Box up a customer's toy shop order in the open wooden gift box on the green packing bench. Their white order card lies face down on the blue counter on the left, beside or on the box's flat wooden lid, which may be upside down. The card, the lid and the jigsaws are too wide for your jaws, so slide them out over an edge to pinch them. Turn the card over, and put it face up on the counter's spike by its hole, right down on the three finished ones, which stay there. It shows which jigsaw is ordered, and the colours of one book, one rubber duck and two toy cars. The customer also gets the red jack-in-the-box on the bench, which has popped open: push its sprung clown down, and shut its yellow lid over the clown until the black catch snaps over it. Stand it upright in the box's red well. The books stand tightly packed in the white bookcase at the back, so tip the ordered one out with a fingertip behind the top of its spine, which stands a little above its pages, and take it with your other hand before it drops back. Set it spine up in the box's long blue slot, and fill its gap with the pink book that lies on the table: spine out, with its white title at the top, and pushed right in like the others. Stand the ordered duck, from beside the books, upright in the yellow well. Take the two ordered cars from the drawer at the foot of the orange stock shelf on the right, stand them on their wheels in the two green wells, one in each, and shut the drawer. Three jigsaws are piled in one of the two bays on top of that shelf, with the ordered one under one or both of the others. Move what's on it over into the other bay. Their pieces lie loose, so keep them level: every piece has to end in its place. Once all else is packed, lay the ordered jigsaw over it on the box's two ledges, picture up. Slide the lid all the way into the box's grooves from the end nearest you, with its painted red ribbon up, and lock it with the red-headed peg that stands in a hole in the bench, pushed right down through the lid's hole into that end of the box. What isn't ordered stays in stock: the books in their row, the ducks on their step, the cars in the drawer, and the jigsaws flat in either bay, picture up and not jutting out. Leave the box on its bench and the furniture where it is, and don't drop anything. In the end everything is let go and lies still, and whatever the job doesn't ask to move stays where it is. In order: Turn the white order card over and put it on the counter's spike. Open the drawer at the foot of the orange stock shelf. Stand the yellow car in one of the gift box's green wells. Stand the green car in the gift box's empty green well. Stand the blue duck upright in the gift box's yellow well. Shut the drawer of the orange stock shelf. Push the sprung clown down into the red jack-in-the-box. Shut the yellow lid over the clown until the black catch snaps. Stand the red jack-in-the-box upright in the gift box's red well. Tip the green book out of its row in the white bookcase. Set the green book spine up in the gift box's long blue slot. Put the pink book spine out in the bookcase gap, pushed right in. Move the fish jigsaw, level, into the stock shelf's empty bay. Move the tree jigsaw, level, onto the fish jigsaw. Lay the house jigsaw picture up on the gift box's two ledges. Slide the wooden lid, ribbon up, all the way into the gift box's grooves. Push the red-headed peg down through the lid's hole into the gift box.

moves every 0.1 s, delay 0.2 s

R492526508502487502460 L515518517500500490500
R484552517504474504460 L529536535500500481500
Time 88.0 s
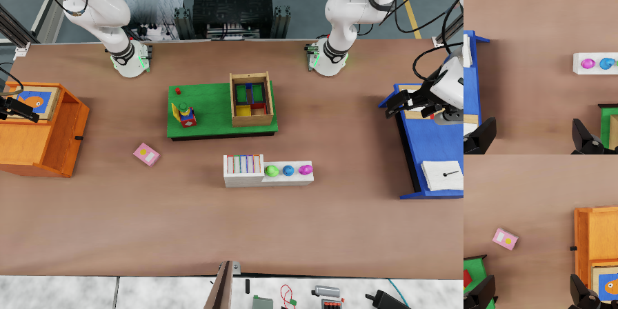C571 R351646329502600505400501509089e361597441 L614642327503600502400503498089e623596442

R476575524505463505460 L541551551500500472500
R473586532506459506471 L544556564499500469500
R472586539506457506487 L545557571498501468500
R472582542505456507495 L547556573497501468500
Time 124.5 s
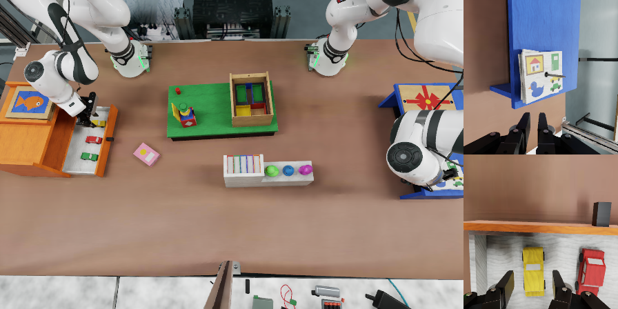C571 R334747378500600500502500400050e357594454 L665690293574567499567426501014e630615409

R495514499
R495512498
R495509498
R496508498
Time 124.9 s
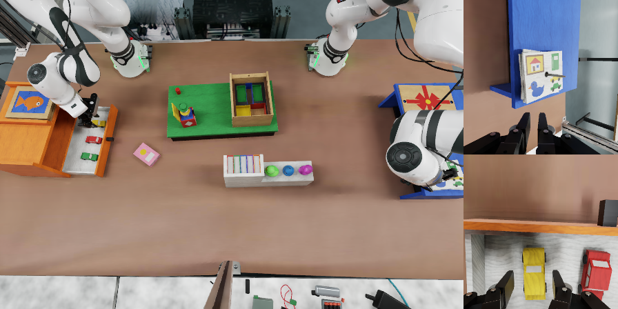C571 R334749378500600500502500400050e357595451 L665690293574567499567426501014e630615409

R496507497
R496507497
R496506497
R496505497
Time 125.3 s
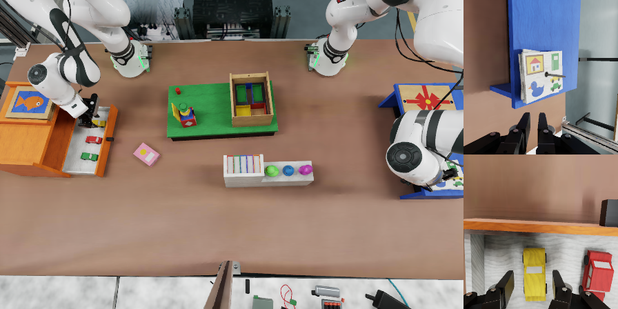C571 R334750379500600500503500400050e357595450 L665690293574567499567426501014e630615409

R497503496
R498501496
R500499497
hold
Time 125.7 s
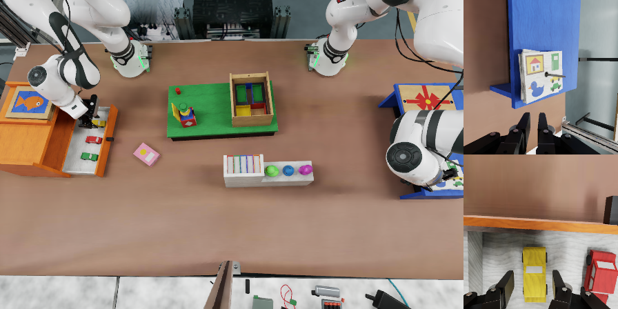C571 R333752378500600501504501400050e357595447 L665689293574567499567426501014e630615409

R501498500
R502499501
R502499501
R502499501
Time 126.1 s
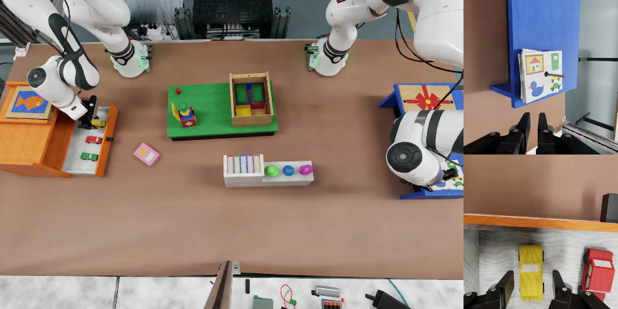C571 R333752378500600501504501400050e356596446 L665689293574567499567426501014e630615409

R502499501
R502499502
R501499502
R501499502
R501499502
R501499502
R501499502
R501499502
R501499501
R501498501
R501498501499500500460
R501498501499500500460
R501498501499500500460
R501498501499500500469
R501498501499500500474
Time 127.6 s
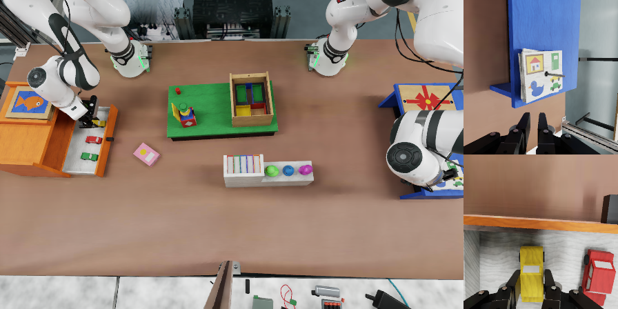C571 R333752378500600501504501400026e357596447 L665689293574567499567426501014e630615409

R500499500499500500474
R500499500499500500474
hold
hold
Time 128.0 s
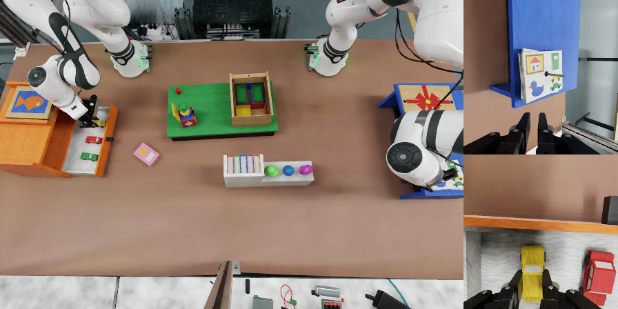C571 R333751378500600501504501400026e357596447 L665689293574567499567426501014e630615409

hold
hold
hold
hold
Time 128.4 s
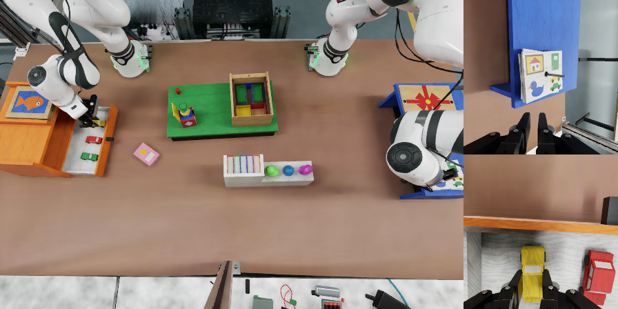C571 R333751378500600501504501400026e357595448 L665689293574567499567426501014e630615409

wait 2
R501471500
R504442500
R511415500501498500490
R516397499500497501490
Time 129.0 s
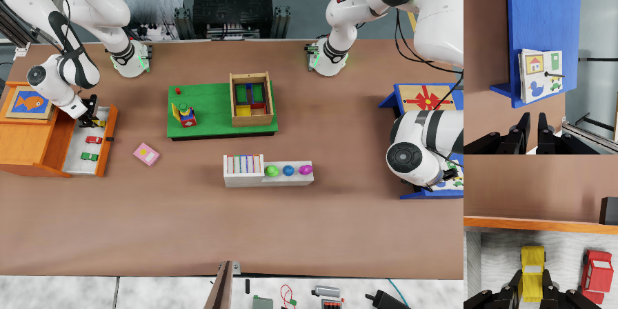C571 R334750378501600500504500400026e357595451 L665689293574567499567426501014e630615409

R534402499499492503490
R551414500499486504490
R567436500500481505490
R576452499501478505490
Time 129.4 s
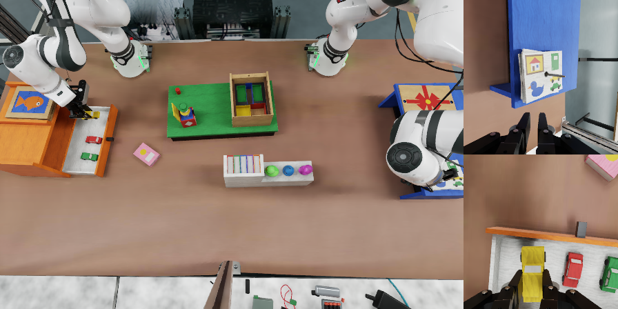C571 R342724377505600500511499401026e359594475 L665689293574567499567426501014e630615409

R580461496502476505490
R583463494502476504490
R585463493502476503490
R586462492502476502490
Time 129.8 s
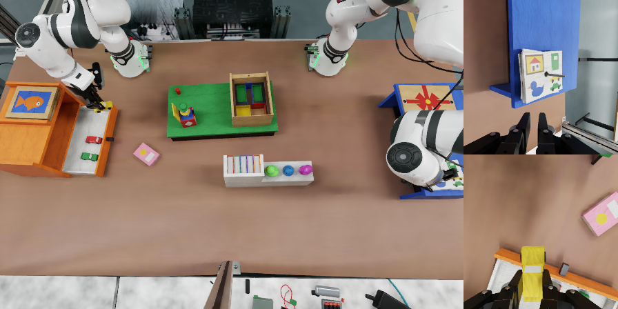C571 R366709377502600499537498407026e359597490 L665689293574567499567426501014e630615409

R587464494502475502490
R587468495502475502490
R589475498503476502490
R591481499504476503490
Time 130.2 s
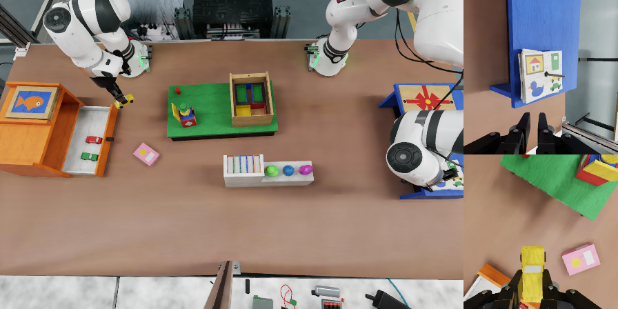C571 R397697378502600497563496423026e357597489 L665689293574567499567426501014e630615409

R593489502504477503490
R595493504504478503490
R596498508504480503490
R596501511504481503490
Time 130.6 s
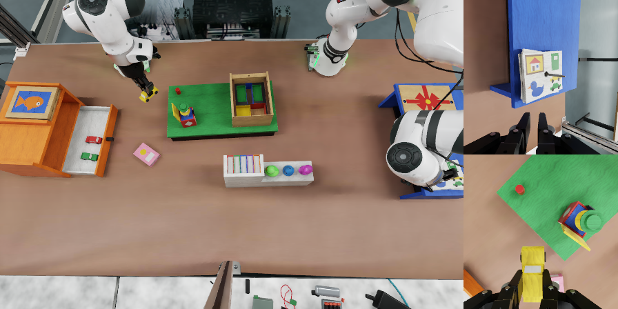C571 R421691381502600497579496439026e358595483 L665689293574567499567426501014e630615409

R597503513504482503490
R598505513504482503490
R599505513504483503490
R599506512503483503490
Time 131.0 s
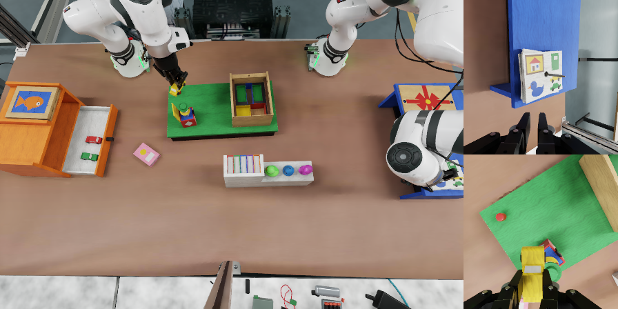C571 R452690389503600498592497461026e366594471 L665689293574567499567426501014e630615409

R598506510502483504490
R597507508501483505490
R598507507500484505490
R599508507500485505490
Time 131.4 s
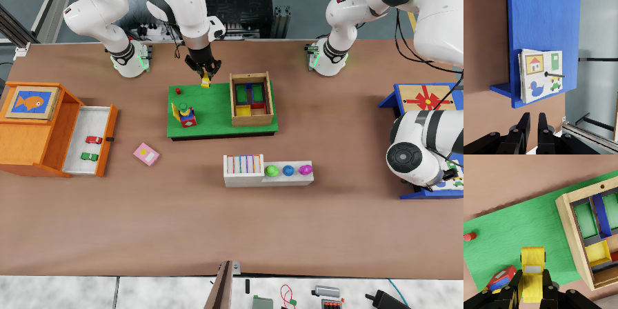C571 R477690396504600500598496479026e376595461 L665689293574567499567426501014e630615409

R597513505500486504490
R595518504500487504490
R578532497500491504490
R563544492500496504490
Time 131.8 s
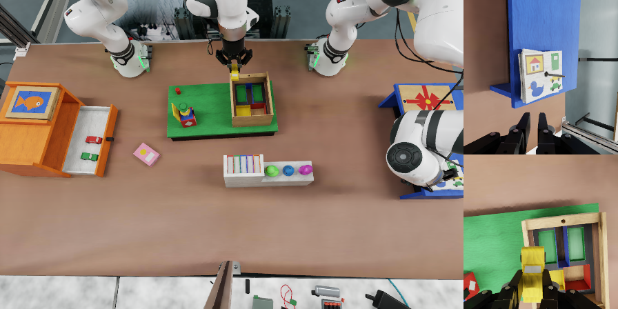C571 R505691404503600500600497500026e391601448 L665689293574567499567426501014e630615409

R542553486499500503490
R528556483499503503490
R520554482498504502490
R517552482497504502490
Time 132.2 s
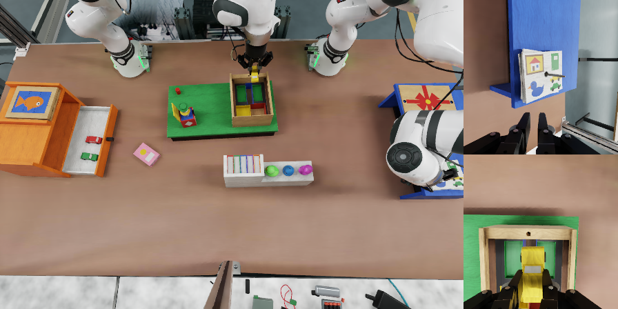C571 R523703408501600503599499510026e406612438 L665689293574567499567426501014e630615409

R513538483496504502490
R511525484496505502490
R509514484496505501490
R507508483496505501490
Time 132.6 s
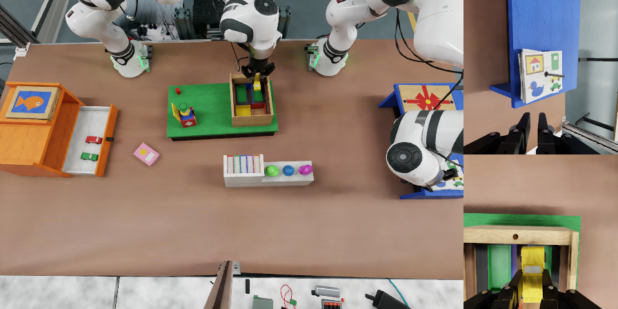C571 R525715408500600504599499511026e411617435 L665689293574567499567426501014e630615409

R506507483496505501490
R505508483496505501490
R504508486497504501490
R504508491
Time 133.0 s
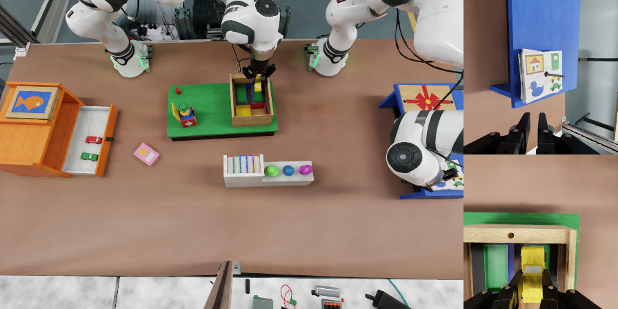C571 R526715406501600502600499509026e411618435 L665689293574567499567426501014e630615409

R503505496
R501502499
hold
R498497501
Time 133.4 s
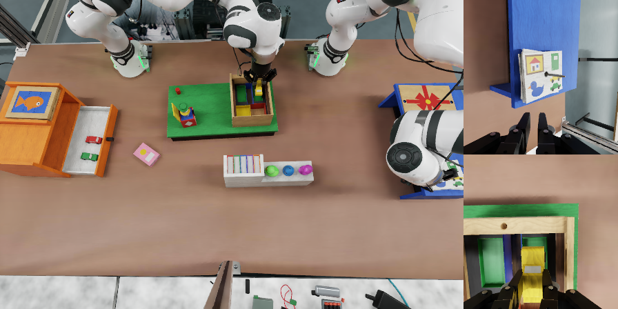C571 R527717403500600500600500506026e413620433 L665689293574567499567426501014e630615409

R497497501
R496497501
R496498501
R496498500
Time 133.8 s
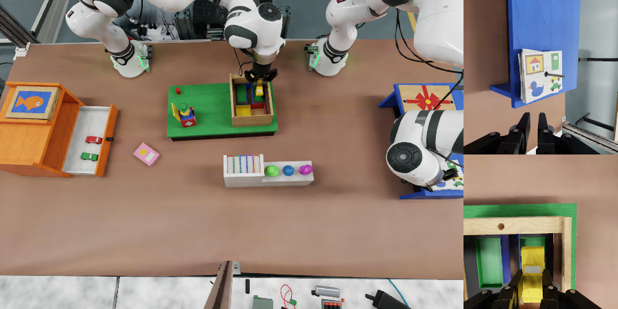C571 R528717403500600500600500506026e413621433 L665689293574567499567426501014e630615409

R497498500
R497498500
R497498500
R497498500
R498499500
R498500501
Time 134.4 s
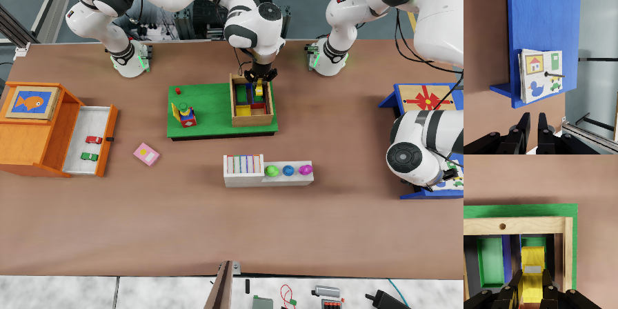C571 R527717403500600500600500506026e413621433 L665689293574567499567426501014e630615409

R498501501
R498501501
R498501501
R498507501
R499510501
R500513500
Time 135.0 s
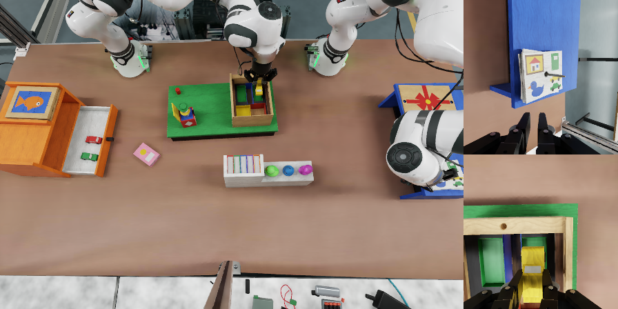C571 R527717403500600500600500506026e413620433 L665689293574567499567426501014e630615409

R502513499
R504513498
R506513499
R507514499
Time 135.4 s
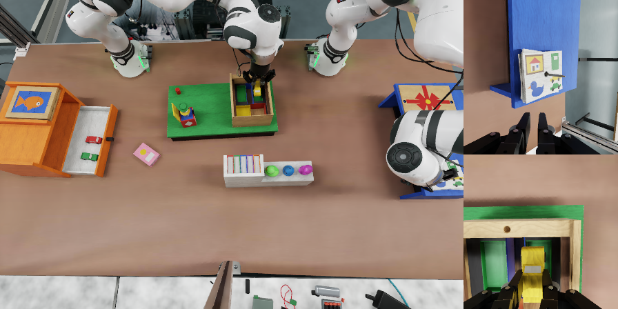C571 R525719404498600501600502507026e413620433 L665689293574567499567426501014e630615409

R508513499
R508511498
R509509498
R510508498
